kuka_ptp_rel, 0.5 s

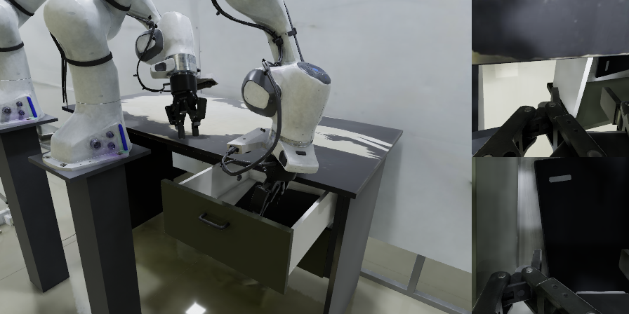R joints -54 38 -22 -125 29 144 -13, 92 -714 259, -2 24 -97, 100 4 -1, 81. L joints -30 48 -44 -109 21 158 97, 156 -420 374, -26 -34 -90, 10 -94 32, 48. Camera -475 -1017 665, 76 52 -39, 57 -82 3

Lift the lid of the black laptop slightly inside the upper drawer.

R: PTP_REL {A1 -2.00, A2 -3.64, A3 3.29, A4 -7.12, A5 13.88, A6 7.86, A7 6.13}
R: GRIP(81.4)
L: GRIP(47.7)
